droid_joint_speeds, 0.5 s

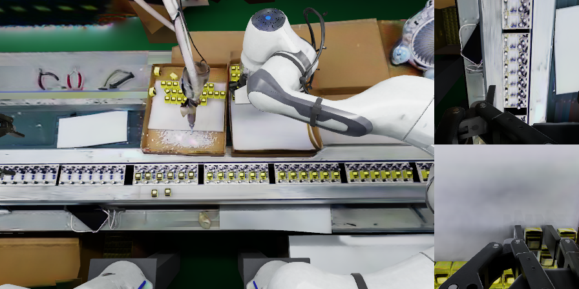R joints -60 69 77 -113 -75 110 46, 585 -152 22, 0 1 -100, -3 100 1, 30. L joints -23 -39 51 -148 33 118 94, 338 433 201, 0 0 -100, 100 0 0, 88. Camera 191 -54 762, 29 1 -96, 0 -100 -1

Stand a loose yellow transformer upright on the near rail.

[0.00, 0.00, 0.00, 0.00, 0.00, 0.00, 0.00, 0.66, 0.00, 0.00, 0.00, 0.00, 0.00, 0.00, 0.00, 0.00]
